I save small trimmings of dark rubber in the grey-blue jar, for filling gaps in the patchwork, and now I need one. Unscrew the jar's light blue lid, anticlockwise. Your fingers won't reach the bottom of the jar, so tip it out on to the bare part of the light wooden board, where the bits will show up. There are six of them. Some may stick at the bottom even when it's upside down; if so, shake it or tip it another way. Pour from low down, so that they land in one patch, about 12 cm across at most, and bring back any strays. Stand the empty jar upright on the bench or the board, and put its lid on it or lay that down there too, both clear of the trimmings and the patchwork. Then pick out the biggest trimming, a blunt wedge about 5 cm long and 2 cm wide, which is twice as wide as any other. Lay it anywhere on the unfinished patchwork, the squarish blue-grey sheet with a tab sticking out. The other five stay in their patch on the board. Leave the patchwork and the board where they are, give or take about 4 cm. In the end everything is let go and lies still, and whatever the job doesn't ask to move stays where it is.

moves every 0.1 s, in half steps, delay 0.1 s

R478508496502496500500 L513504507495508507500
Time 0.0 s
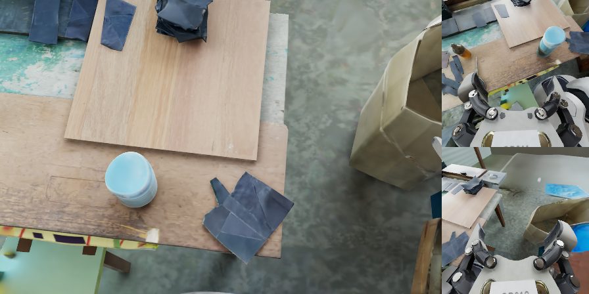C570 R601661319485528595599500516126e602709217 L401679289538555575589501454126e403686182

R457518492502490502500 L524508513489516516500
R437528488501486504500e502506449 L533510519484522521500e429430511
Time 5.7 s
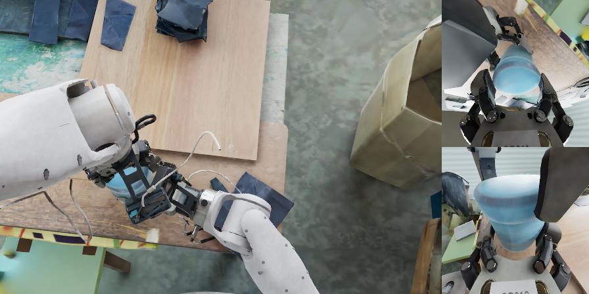C570 R456712313408499539539502592087e558718223 L460700311500600501411501454093e428584262

R498498500500500500479
R498500500500500500479
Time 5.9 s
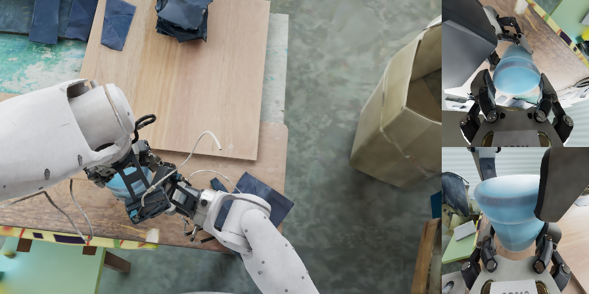C570 R456712313408499539539502592087e558718223 L460700311500600501411501454093e429584261

hold
hold
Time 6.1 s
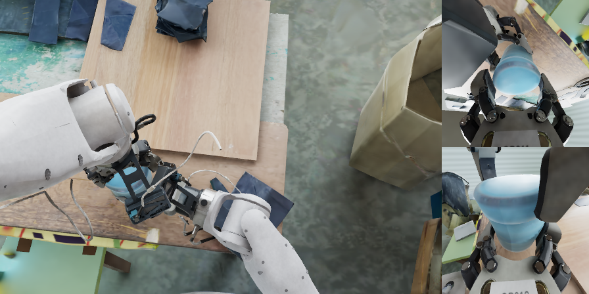C570 R456712313408499539539502592087e558718223 L460699312500600501411501454093e429584261

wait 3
L502500500500478500490
L502500500500458500490
L500498500500440500490
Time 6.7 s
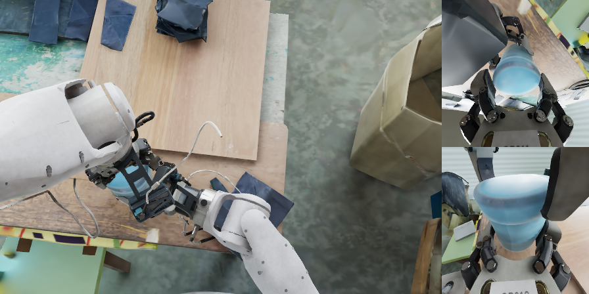C570 R456712313408499539539502592087e558718223 L460700312501600501417501444093e430584261

L500498500500428500490
L498498502500426500490
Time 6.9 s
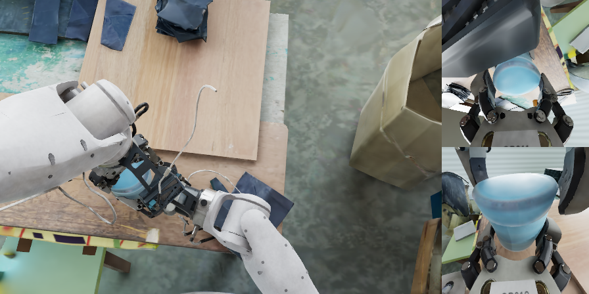C570 R456712313408499539539502592087e558718223 L460700311501600501433501425093e432583261

L496498501500426502490
L494500501499424504490e567486489
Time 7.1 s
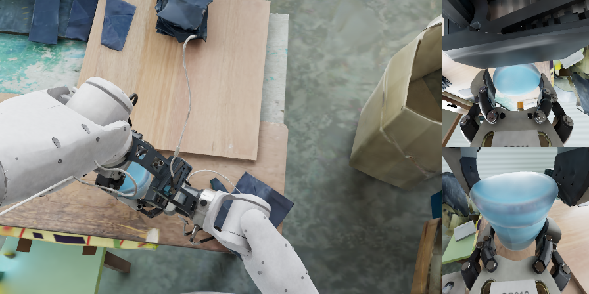C570 R455712313408499539539502592087e558718223 L460699311502600501463502407093e438581260

L492500500499424504490
L490498500499424504490
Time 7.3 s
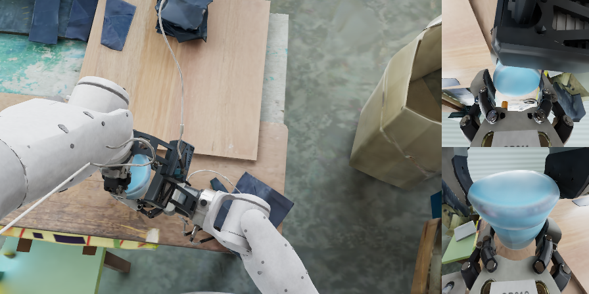C570 R455712313408499539539502592088e558718223 L460699311501600501492502400093e445580259

L490498500497424504490
L490498498498426502490e529500496
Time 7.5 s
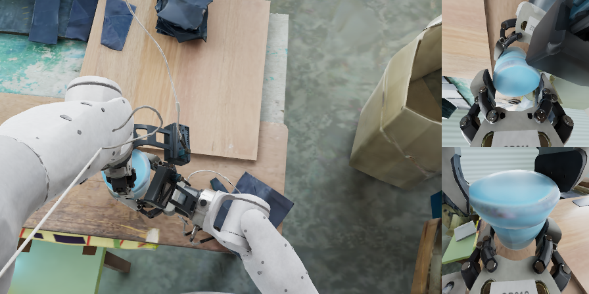C570 R455712313408499539539502592087e558718223 L460699311500600501521501402093e451579258

L493500497500428502490e513500498
L493496495498444502490
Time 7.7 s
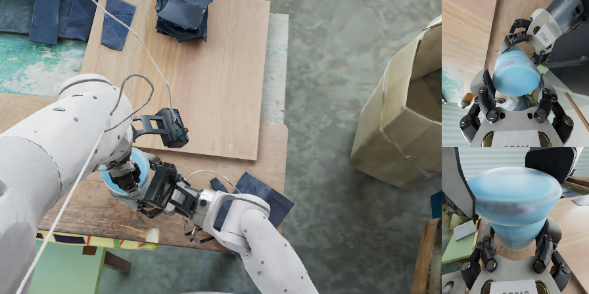C570 R455712313408499539539502592087e558718223 L460699312500600502541502409093e453579257

R500496498 L493492495498458502490
L495490495498476502490
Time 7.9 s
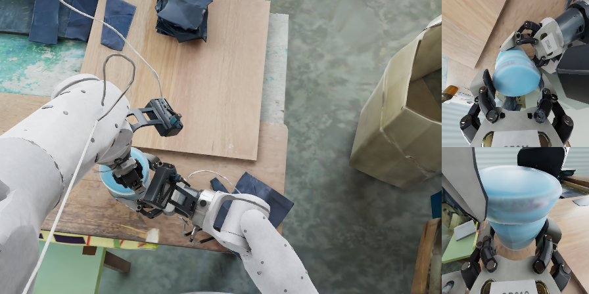C570 R455712313408499538538502592087e558718223 L459698311500600502558501419093e454579257

L495488495498494502490
L495492495
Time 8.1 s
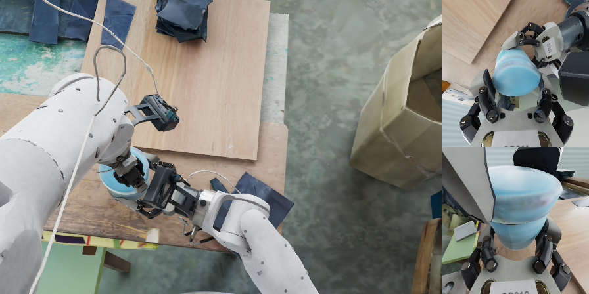C570 R455711312408498538538502592087e558718223 L459697311500600502564501423093e455579256

R502506502 L496496497
R502508502 L496498497
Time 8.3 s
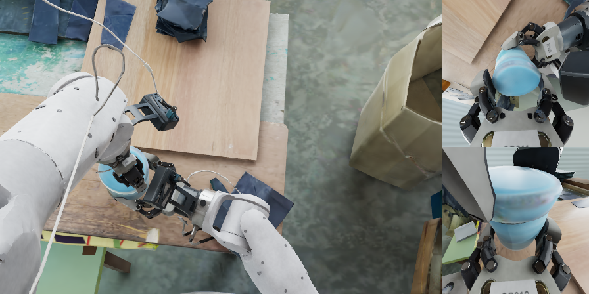C570 R455711312408498538538502592087e558718223 L459697311500600502564501423093e455578256

R502506500 L496498497
R502506500 L497500495
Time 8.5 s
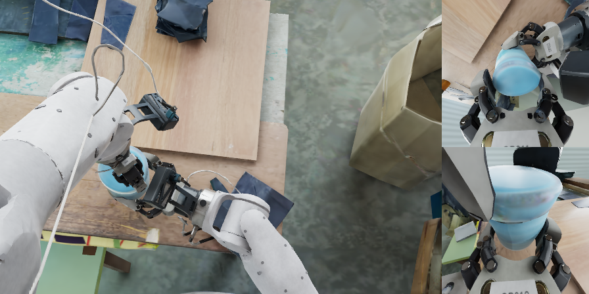C570 R455712312408499538538502592087e558718223 L459696311499600502564502423093e455578255

L497500495
R500494502 L496500497
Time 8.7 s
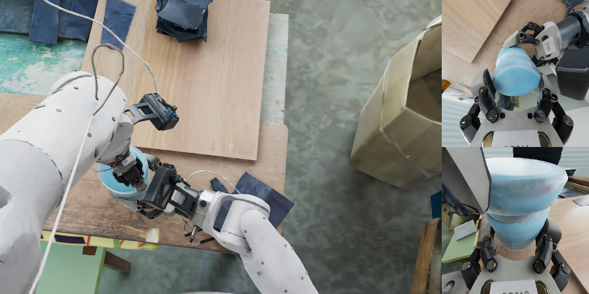C570 R455712312408499538538502592087e558718223 L459696311500600501564501423093e455578255

R500496502 L496500497
L496502497
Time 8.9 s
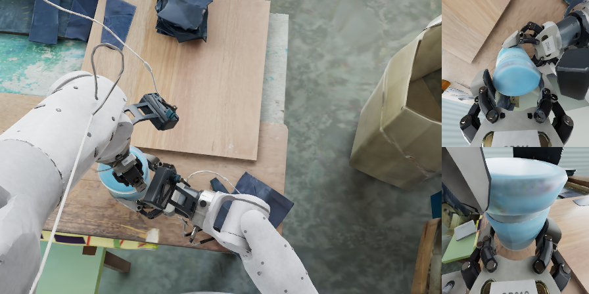C570 R455712312408499538538502592087e558718223 L459696311500600501564501423093e455578255

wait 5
L498486498
L498472498
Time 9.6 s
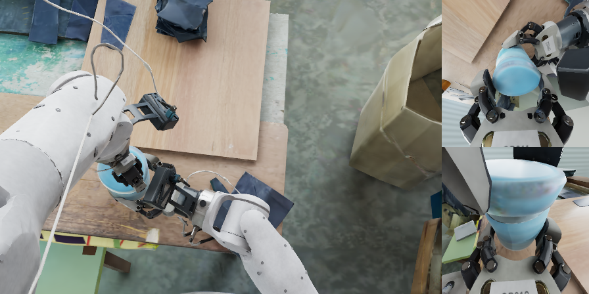C570 R455712312407499538538502593087e558718223 L459696311499600501564501423093e455578255

L481462502500496500490
L470462508
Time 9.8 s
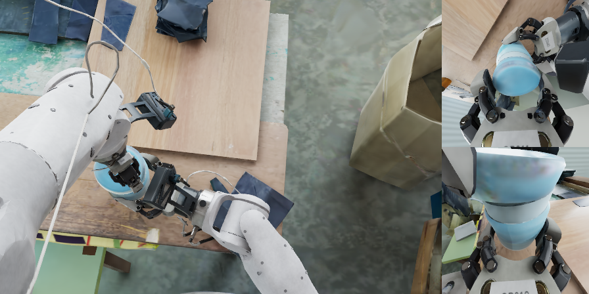C570 R456712313408499539539502592087e558718223 L457692309498600499564500423093e453577253

R497502493 L442468515504490499490
R497502493 L421474519504488499490
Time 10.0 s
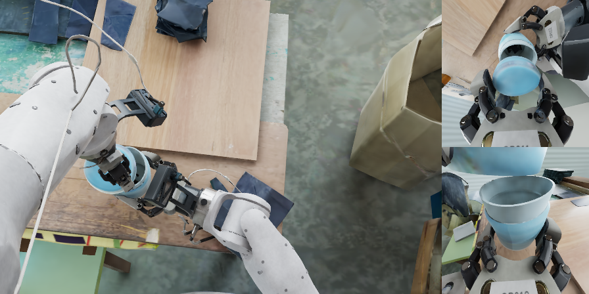C570 R456712313408499539539502592087e558718223 L451689310499600499566501425093e451576252

R497502495 L405496518502484498490e429502507
L400514521502482498490e421510517
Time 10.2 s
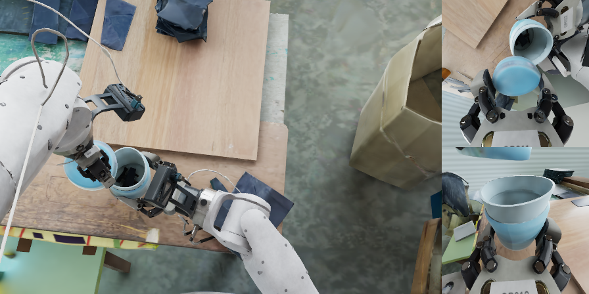C570 R455712313408499539539502592087e558718223 L444689311498600499568501427093e446576252

L409544517502482498490
L419562517502482498490
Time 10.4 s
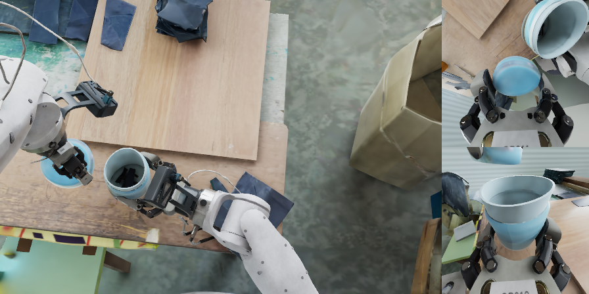C570 R455712313408499539539502592087e558718223 L431692313498600500573501432093e438578255

L435586512502482498490
L445602512502480500490
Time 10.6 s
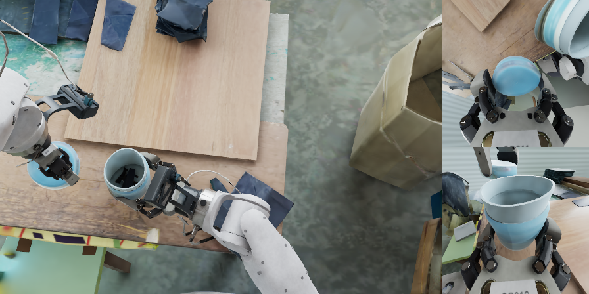C570 R455712313408499539539502592087e558718223 L424701314499600500577501437093e434582261

L458608506500482500490e450562558
L466608508500484500490e447568553
